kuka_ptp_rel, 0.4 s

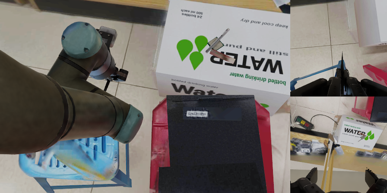R joints 45 -127 110 -96 -70 -41, 377 -363 872, 50 0 -87, -2 100 -1, 88. L joints 61 -50 124 -171 -87 169, 516 183 308, 12 -2 -99, -29 -96 -2, 7. Camera 146 -8 1285, 30 9 -95, 2 -100 -9

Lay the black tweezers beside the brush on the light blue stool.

L: PTP_REL {A1 5.37, A2 -7.30, A3 17.94, A4 -12.98, A5 0.90, A6 -4.80}
L: GRIP(0.0)
